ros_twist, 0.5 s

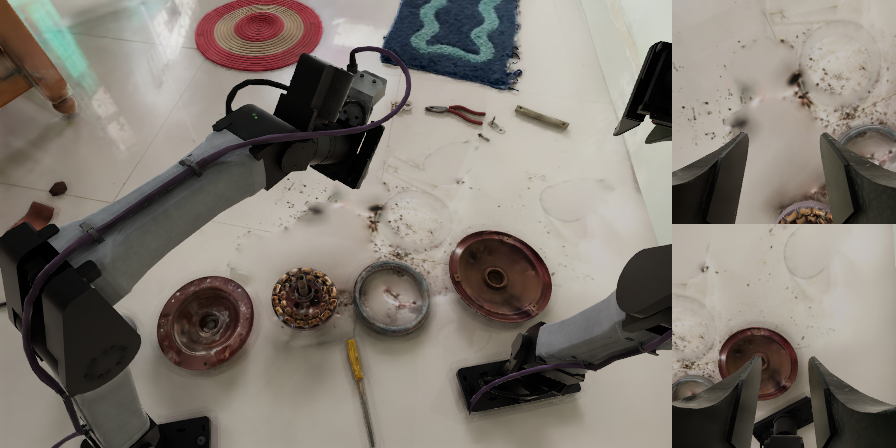R 265 -481 320, 47 -30 -83, -54 -84 -1, 38. L 356 -77 222, 53 -56 -64, -72 -69 0, 58. Camera -58 17 704, 52 -9 -85, -17 -99 0

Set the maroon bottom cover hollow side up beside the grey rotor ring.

right_twist: {linear: {x: 0.000, y: 0.000, z: 0.000}, angular: {x: 0.00, y: 0.00, z: 0.00}}
right_gripper: {position: 0.039}
left_twist: {linear: {x: 0.033, y: 0.040, z: -0.024}, angular: {x: 0.08, y: 0.07, z: 0.10}}
left_gripper: {position: 0.058}
